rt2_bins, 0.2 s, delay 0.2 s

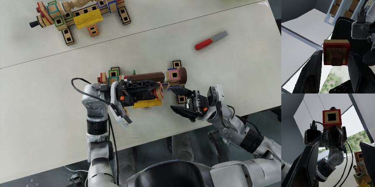R 215 -73 226, 41 79 46, 88 -22 -42, 52. L 237 -30 271, -15 -94 30, -41 -21 -89, 31. Camera 146 32 834, 16 -4 -99, -22 -98 0

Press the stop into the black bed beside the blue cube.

0 128 128 128 128 128 128 97 128 127 124 132 132 127 255
